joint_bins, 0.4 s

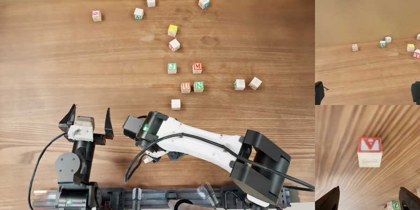R joints 63 109 76 -74 19 -50, 175 -30 79, 17 -38 -91, 90 43 -1, 61. L joints -1 1 1 -5 5 4, 243 232 181, 99 -11 -8, -12 -99 -7, 94. Camera 21 46 902, 31 0 -95, -2 -100 0

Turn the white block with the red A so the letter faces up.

128 134 111 151 128 128 167 128 128 128 128 128 128 255
